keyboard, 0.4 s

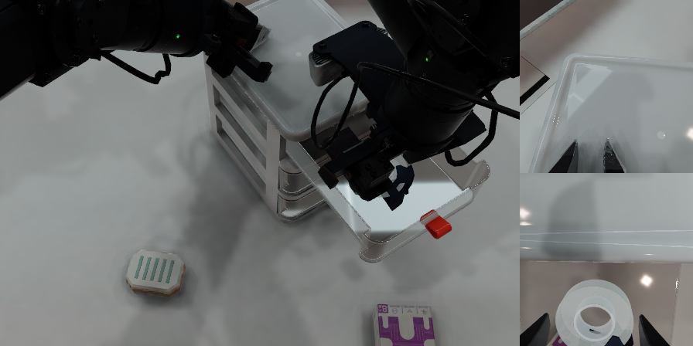R 113 471 318, -11 98 15, 84 1 55, 61. L -7 434 457, 61 58 53, 66 0 -76, 13. Camera 601, 0 83 55, 100 0 0

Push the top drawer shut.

R> d7 r37 s10 i2 j1 x5
